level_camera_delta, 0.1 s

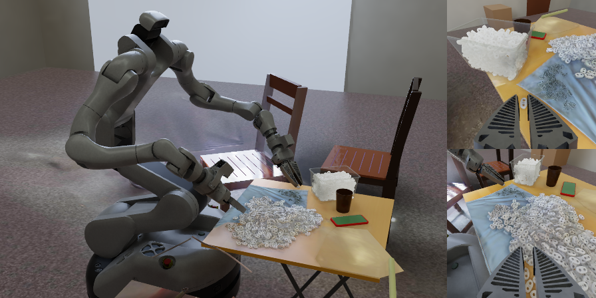R 62 788 1528, 59 71 40, 56 0 -83, 20. L 323 835 1857, 42 67 -61, -83 0 -56, 18. Base. Camera 854, 0 34 94, 100 0 0

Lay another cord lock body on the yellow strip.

R500500500500500500501 L501497501500500500499 B500500500
